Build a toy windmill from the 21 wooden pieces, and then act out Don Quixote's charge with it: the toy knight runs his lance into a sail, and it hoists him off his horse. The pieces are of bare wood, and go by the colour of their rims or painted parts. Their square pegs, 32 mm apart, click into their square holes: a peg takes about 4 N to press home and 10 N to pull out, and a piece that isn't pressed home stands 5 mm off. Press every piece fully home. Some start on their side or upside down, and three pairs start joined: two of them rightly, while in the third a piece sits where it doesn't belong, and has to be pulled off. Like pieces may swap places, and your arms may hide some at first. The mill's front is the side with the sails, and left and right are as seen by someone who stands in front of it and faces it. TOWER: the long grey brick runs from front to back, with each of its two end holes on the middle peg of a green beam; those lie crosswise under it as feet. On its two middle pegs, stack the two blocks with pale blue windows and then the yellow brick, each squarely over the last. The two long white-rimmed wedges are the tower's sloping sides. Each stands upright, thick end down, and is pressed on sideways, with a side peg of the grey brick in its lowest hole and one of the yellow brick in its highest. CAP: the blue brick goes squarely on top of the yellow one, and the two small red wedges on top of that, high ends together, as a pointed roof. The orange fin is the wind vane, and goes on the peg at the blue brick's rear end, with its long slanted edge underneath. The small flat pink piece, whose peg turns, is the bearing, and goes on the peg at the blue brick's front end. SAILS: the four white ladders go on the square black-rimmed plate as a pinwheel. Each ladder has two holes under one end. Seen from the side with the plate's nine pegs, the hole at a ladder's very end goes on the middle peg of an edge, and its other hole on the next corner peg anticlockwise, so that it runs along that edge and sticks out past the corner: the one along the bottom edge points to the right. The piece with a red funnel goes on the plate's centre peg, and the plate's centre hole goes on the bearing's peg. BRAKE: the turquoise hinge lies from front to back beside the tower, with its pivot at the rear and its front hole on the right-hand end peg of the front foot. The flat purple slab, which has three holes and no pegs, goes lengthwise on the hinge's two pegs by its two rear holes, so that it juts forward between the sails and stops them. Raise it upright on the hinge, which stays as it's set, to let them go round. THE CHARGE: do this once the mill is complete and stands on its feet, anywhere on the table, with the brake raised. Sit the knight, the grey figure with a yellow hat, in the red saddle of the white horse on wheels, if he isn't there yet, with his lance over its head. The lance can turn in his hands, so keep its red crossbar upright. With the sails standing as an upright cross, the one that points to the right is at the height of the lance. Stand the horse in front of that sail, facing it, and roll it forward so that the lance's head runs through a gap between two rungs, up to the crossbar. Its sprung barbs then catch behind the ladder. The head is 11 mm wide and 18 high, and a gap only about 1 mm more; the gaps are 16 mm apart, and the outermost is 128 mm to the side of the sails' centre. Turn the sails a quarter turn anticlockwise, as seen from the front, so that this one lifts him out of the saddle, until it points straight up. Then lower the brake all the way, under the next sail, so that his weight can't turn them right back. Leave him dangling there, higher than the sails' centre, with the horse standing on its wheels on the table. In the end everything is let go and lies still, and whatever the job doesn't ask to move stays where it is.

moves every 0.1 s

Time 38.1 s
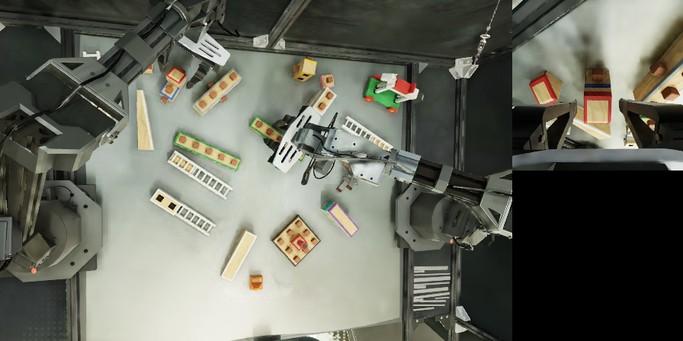C604 R548677270478596515555500584031 L491668297474586457413499549049

R500494499 L503492504
R500490498 L505487507
R499482489 L509482505501501499500
R498477479 L512478503502502499500
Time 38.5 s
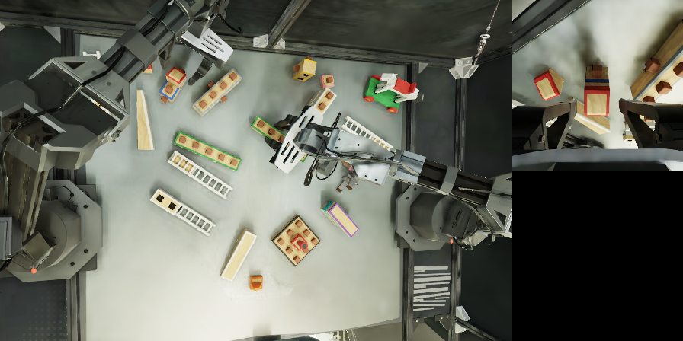C604 R548673269478596515555500583031 L492664298474586457413499550049

R498475458500497501490 L521472491503506498500
R501479441500496500490 L528467480504510497500
R506491433500496499490 L535458464505514495500
R509502432500496498490 L538450454507517493500
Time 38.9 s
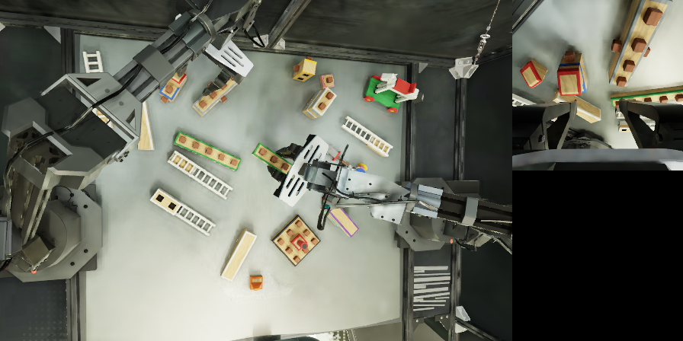C604 R548666250476596514553500585031 L501655290471588462420499560049

R512513446500496498490 L535449444507518493500
R511518459500497499490 L530452439506519493500
R510519478 L522454435505519492500
R508516490 L516456434505519492500
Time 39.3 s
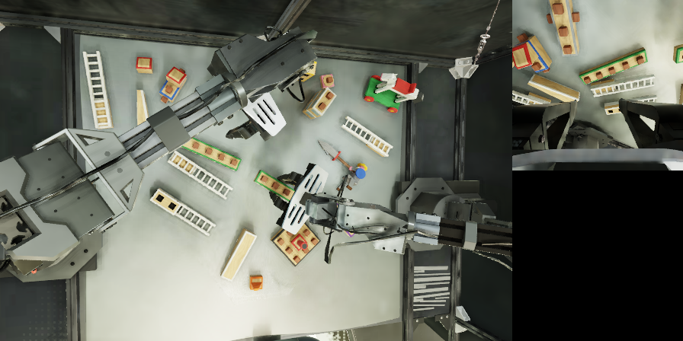C604 R550670238475596514550501586031 L511642271470592473434500575049

R506511496 L509458432505519492500
R506509497 L505461431505520491500
R506508497 L497465429504520491500
R505508497 L491467430503521491500
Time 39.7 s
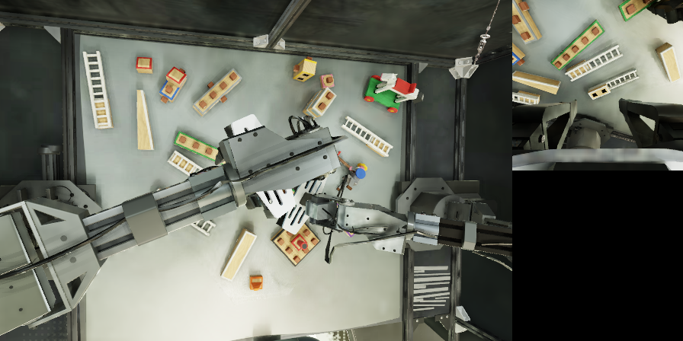C604 R550671238475596514551501586031 L512627243474595486458501591049

R506508497 L482471430503521491500
R506508497 L476474431502522490500
R505507497 L468479433502523489500
R503506498 L462484436501524489500
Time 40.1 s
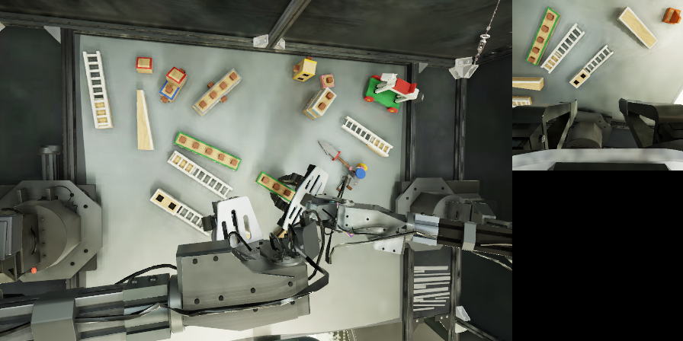C604 R551672237476596514550500586031 L503619219482598495485502599049

R502504499 L455492441500525490500
R501503499 L450500446499525490500
L446512454498525490500
L443521460498526490500
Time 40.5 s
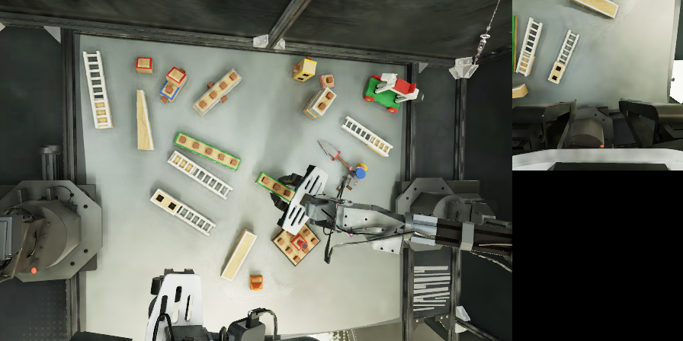C604 R551672237476596514550500586031 L485619200494600498517503598049

L449530471498523492500
L456534480498520493500
L471530489498513496500
L482525494499508497500
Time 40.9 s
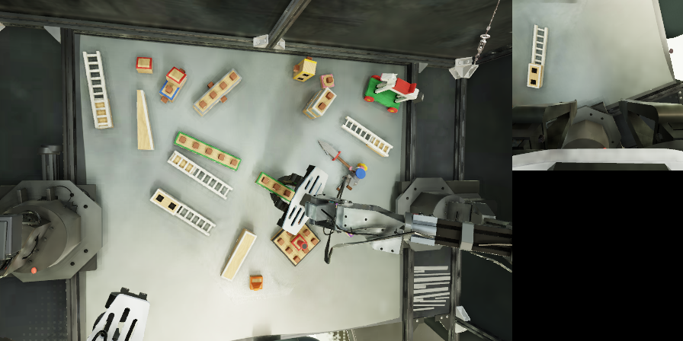C604 R551672237476596514550500586031 L470629193502600495539504592049

L492515497500504499500
L498508498
L501504499
L502503499
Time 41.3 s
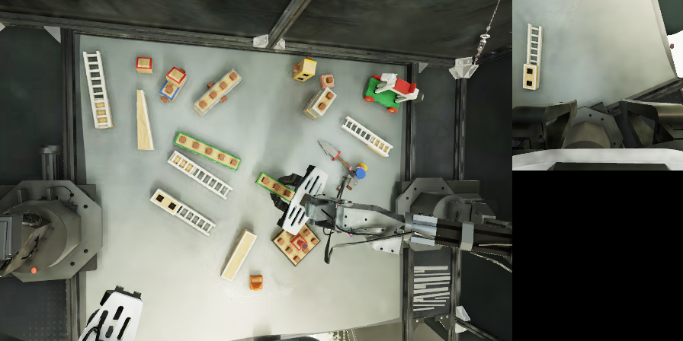C604 R551672237476596514550500586031 L468631193503600495541503591049

L502503499
L502503499
L502502499
hold
